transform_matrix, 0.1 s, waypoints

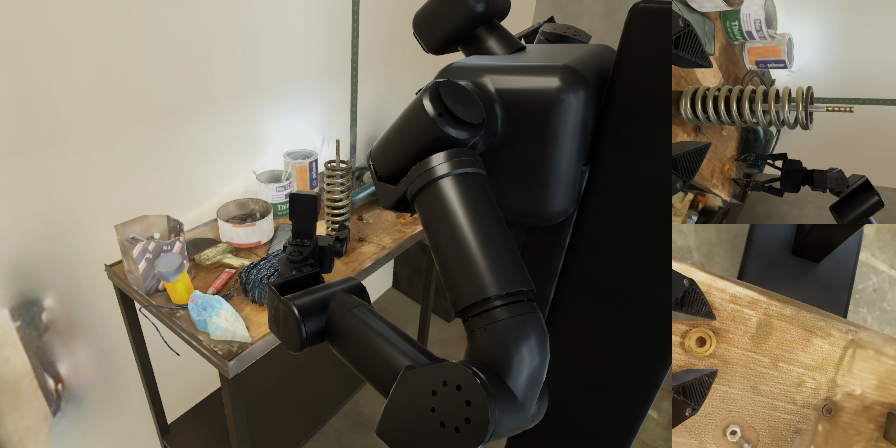R 317 -287 41, -8 33 -94, 97 26 0, 40. L 278 99 176, 50 -85 -17, -86 -50 0, 61. Camera -261 720 648, 55 -67 -49, -77 -63 0
right matrix: -0.246 0.966 -0.084 0.317 0.909 0.259 0.325 -0.287 0.336 0.004 -0.942 0.041; gripper: 0.040
left matrix: 0.085 -0.865 0.495 0.278 -0.145 -0.502 -0.852 0.099 0.986 0.001 -0.168 0.176; gripper: 0.061

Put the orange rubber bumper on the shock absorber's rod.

right matrix: -0.243 0.967 -0.080 0.314 0.914 0.256 0.314 -0.283 0.324 0.004 -0.946 0.026; gripper: 0.041
left matrix: 0.092 -0.865 0.493 0.277 -0.153 -0.501 -0.852 0.099 0.984 0.003 -0.178 0.176; gripper: 0.062
